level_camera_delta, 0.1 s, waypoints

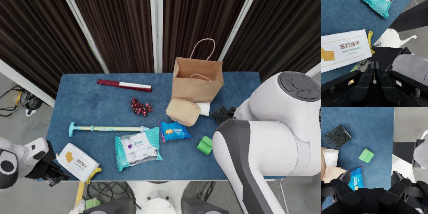R 226 573 143, 0 100 -2, -2 -2 -100, 85. L -378 722 25, 36 91 -20, 62 -40 -68, 1. Camera 874, -1 91 40, 100 1 0

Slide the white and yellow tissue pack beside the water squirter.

L492522488494488495499
